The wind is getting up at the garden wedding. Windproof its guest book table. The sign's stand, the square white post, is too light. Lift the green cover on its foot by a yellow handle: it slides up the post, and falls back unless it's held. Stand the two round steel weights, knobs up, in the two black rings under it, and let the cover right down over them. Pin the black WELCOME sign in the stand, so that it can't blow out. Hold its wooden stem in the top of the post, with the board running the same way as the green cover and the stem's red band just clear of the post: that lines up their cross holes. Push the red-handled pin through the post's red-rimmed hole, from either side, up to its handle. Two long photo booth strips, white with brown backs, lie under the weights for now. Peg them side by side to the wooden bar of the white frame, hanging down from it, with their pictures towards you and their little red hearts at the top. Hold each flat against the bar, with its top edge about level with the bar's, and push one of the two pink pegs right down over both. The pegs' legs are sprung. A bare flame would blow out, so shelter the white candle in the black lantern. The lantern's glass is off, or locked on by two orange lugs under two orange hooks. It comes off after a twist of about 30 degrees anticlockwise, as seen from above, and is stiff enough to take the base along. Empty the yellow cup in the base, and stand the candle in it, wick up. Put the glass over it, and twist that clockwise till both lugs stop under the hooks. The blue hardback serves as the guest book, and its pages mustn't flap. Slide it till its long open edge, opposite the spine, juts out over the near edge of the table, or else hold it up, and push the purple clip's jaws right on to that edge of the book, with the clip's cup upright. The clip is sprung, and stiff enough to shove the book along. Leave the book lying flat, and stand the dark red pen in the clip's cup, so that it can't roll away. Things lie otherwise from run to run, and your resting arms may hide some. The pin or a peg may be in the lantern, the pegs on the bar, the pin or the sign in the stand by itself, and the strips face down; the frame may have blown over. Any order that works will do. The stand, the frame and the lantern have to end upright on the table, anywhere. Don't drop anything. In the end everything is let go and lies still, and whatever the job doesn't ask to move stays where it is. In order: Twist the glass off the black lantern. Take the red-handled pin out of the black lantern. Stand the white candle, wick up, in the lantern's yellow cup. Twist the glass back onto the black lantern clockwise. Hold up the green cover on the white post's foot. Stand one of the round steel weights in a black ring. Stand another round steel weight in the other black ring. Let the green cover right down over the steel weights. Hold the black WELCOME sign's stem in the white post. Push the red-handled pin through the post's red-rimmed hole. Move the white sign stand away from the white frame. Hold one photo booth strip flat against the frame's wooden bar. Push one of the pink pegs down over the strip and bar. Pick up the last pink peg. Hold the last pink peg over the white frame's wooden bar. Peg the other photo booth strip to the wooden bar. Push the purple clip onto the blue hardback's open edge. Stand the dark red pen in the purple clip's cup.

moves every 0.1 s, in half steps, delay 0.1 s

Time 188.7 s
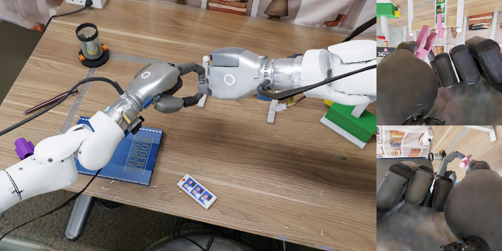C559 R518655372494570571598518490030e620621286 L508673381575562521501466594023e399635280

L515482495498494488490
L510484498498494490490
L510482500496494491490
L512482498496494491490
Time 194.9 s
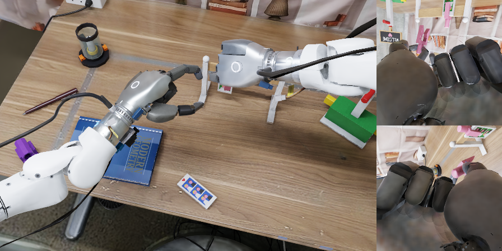C559 R526665385503576565595518475014e617624289 L505668373581554522500463593051e396632273

R543508540489514498490 L478558484506512517500
R543508540489514498490 L480556484504512518500
R545508540489514498490 L485556479502512520500
R543508540490514500490 L488554474502514520500
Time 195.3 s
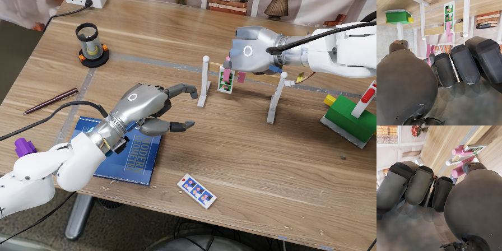C559 R534667393510580559592515464014e615621292 L501679369575564517513460591051e396633272

R545506540492514500490 L495552468500514520500e501504494
R545506540491514498490 L497550468499512523500e500506490
R543508538489514498490 L505542464498512521500
R543508538489514498490 L510538459498514521500
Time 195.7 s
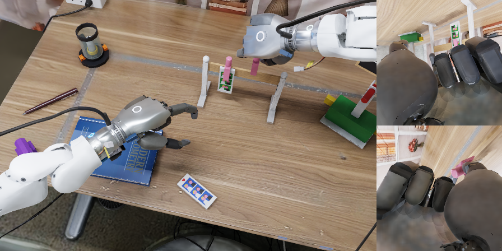C559 R543668400515584552588513455014e612618295 L500690363565575510528463589051e396633272

R530528525492510500490 L513536456496514521500
R515544511496506499490 L517536452495514524500
R502538502 L519532451495514524500e500504492
R499518496 L519528451495516524500e502510489
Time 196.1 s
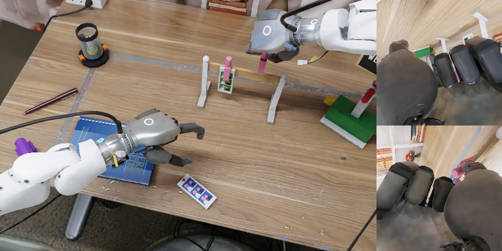C559 R548673405519586548585510449014e609617298 L503698354552585502542472586051e395630273

L519524453492514522500
L521524453492514522500
L521526453493514524500
L519526453491516524500e511522504
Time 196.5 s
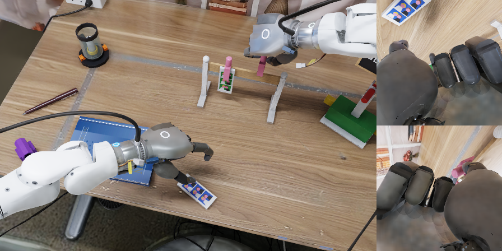C559 R548675405519586547585509449014e609618298 L506704344536593492555486583051e395632272

L515512472495510513500e512524498
L515512485495508507500
L509526486494508511500
L511528485495508513500
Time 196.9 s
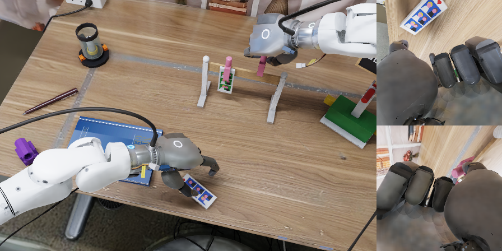C559 R548675405519586547585509449014e609618297 L508709338524596485562497579051e397635274

L509514492497504507500
L507510496
L505518497
L505520495
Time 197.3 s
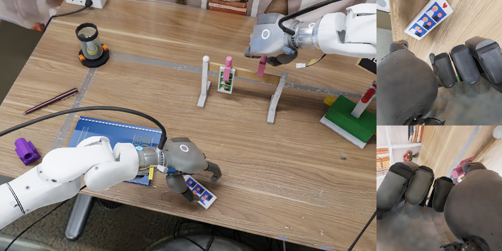C559 R548675405519586547585509449014e609618297 L509712337519597483564501577051e399638275

L504518497
L504516497
L503516495
L503516495
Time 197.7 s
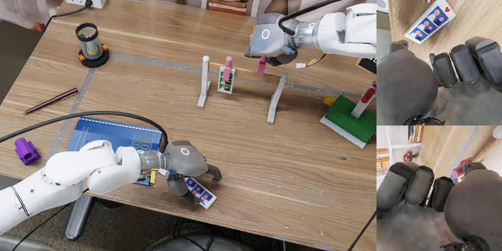C559 R548675405519586547585509449014e609618297 L509716337519597483564501577051e400640275

L503512495
L502506498
hold
hold
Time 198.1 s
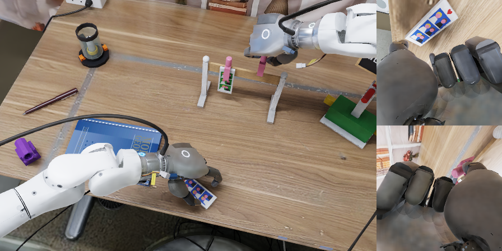C559 R548675405519586547585509449014e609618297 L509717336519597483564501577051e401641275

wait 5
L502506498
L504512497
L503514495
L502514498
L502514498
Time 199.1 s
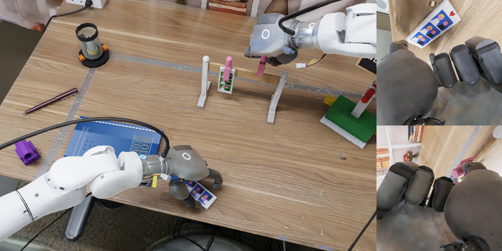C559 R548675405519586547585509449014e609618297 L510719336519597483564501577051e401642274

L502514498
L504514497
L504516497498500500500
L504516497
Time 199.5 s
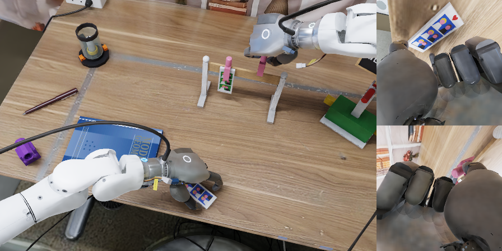C559 R548675405519586547585509449014e609618297 L510722335519597483564501577051e402643274

L502514498
L502514498498500502500
L502512498
L502506500
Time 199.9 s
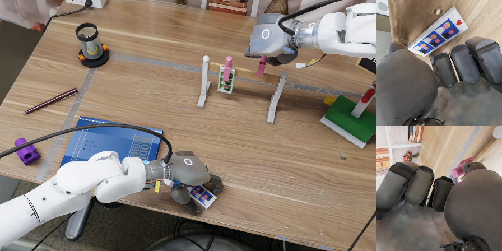C559 R548675405519586547585509449014e609618297 L511725335518597482564502577051e404645274

hold
hold
hold
L500502500500500500460
L500504500500500500460
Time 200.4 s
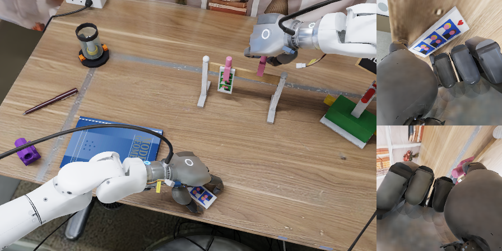C559 R548675405519586547585509449014e609618297 L511726335518597482564502577043e404645274

L498504498500500500467
L498504498500500500467
L498504498500500500467
L497502496
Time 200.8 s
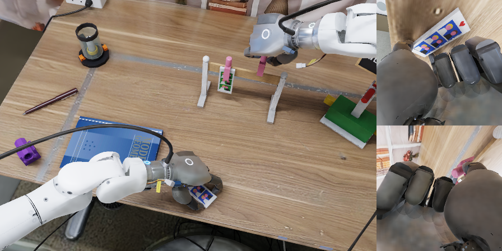C559 R548675405519586547585509449014e609618297 L511726335519597482564502577036e404645274

L497502496
L497502496
L498502498
L500502498
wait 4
L500476498502502502490
L500448498505504503490
L510444518519510504490
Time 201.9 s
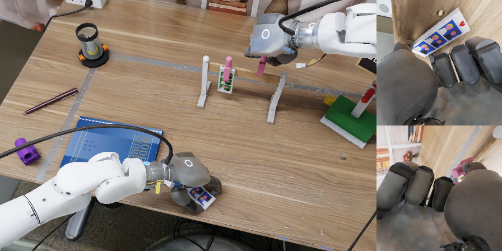C559 R548675405519586547585509449013e609618297 L510724334517597482565503576036e403644274

L520456537532516506490
L530470545534518505490
L537478550534518505490
L539482551532518506490
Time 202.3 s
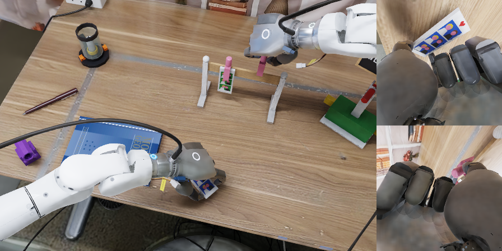C559 R548675405519586547585509449013e609618297 L512719340509600501573493568036e403643277

L537484552532518506490
L537482552534518505490
L537484550534518505490
L538484547532520506490
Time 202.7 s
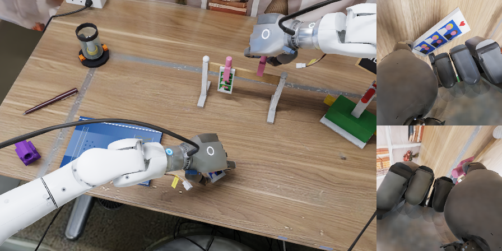C559 R548675405519586547585509449013e609618297 L518718350504597523582484555036e408646282

L536482548532520506490
L537480550534518505490
L537482550532518506490
L538484545532520506490
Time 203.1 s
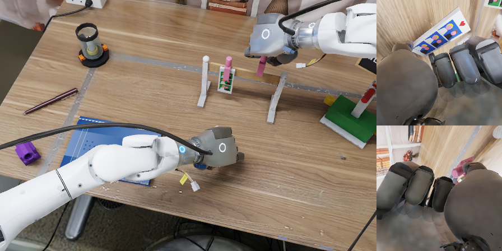C559 R548675405519586547585509449013e609618297 L523717359502589545589478539036e412648287

L536482548532520506490
L536482546532520506490
L536482548532518508490
L536482548532518508490
